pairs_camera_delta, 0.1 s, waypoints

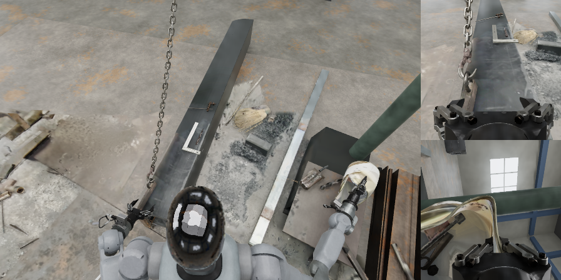R 825 202 1242, 63 -71 32, -1 -42 -91, 11. L -345 337 1254, 26 -32 91, 95 25 -18, 97. Camera 1382, 0 -57 -82

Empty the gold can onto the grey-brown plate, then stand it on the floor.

R: position x=-10 y=+17 z=+8 rotation rx=+3.5 ry=+1.0 rz=-0.7 grip=-11
